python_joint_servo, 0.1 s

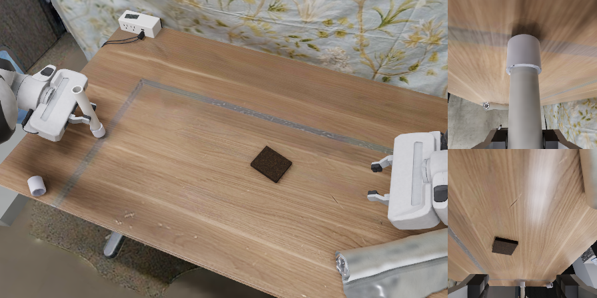R joints -55 32 51 -126 33 135 101, 538 -196 167, 0 73 -68, -100 0 0, 56. L joints 31 55 15 -84 -62 80 14, 539 508 102, 17 -92 -36, 98 18 1, 27. Camera 146 -5 773, 51 18 -84, 33 -94 0
right.servo_j([-0.955, 0.553, 0.882, -2.194, 0.581, 2.358, 1.771])
right.gripper.move(0.056)
left.servo_j([0.537, 0.963, 0.262, -1.462, -1.089, 1.396, 0.252])
left.gripper.move(0.027)

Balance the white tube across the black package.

right.gripper.move(0.059)
left.servo_j([0.356, 0.744, 0.290, -1.740, -1.057, 1.646, 0.255])
left.gripper.move(0.021)
